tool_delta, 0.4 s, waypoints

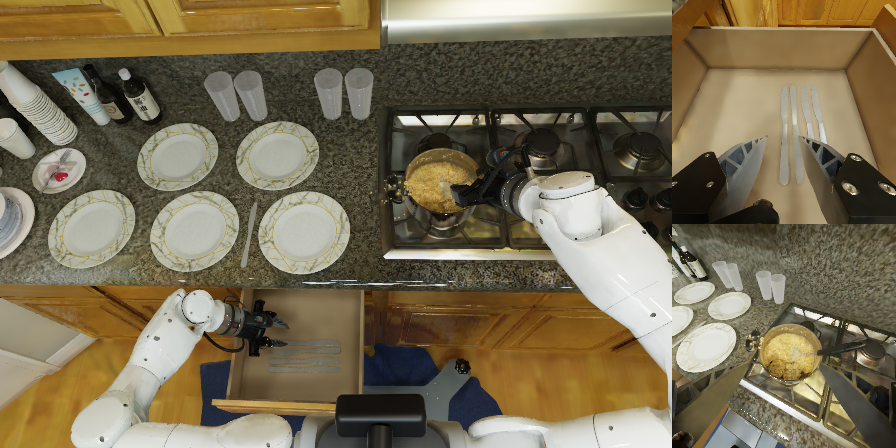R 223 835 528, -27 70 65, 92 0 39, 84. L -240 1258 313, 61 79 -2, -3 0 -100, 40. Camera 1144, -7 88 46, 100 8 0

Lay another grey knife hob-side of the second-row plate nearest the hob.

R500500500 L487503521500500500501
